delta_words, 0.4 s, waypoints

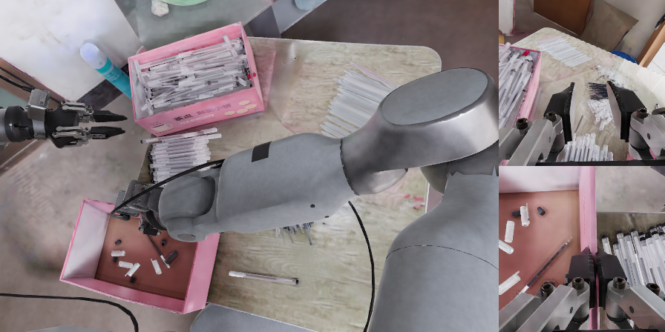R -424 751 136, -65 75 13, 21 1 98, 6. L -410 611 278, 93 36 4, 16 -30 -94, 27. Camera 863, -24 93 27, 97 25 0

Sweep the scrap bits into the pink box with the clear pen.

R right 2 down 17 away 2 tipaway 0 close 6 L right 0 tipaway 0 open 1
